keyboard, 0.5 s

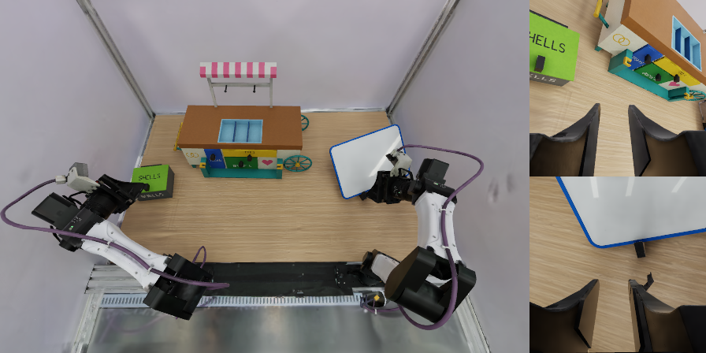R 354 739 364, -33 72 61, 94 26 20, 33. L -391 614 330, 11 34 93, 79 -60 13, 28. Camera 863, -2 86 51, 100 2 0

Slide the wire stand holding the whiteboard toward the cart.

R> d3 f24 w8 k3 q6 l7 L> a1 f1 x1
